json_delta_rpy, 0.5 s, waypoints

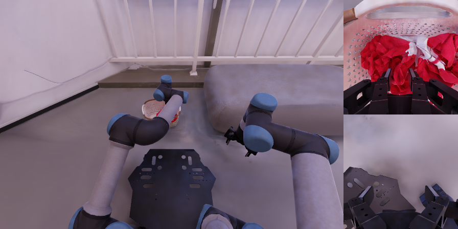R 330 -250 375, -2 2 -100, -68 -74 0, 85. L 849 93 124, 0 -1 -100, -99 -11 0, 28. Camera -42 44 1002, 69 1 -73, 1 -100 -1

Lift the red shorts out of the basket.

{"right": {"position": {"x": -0.1, "y": 0.0, "z": -0.1}}, "left": {"position": {"x": -0.5, "y": -0.2, "z": -2.2}, "rotation": {"roll": 0.0, "pitch": 0.1, "yaw": 0.0}}}
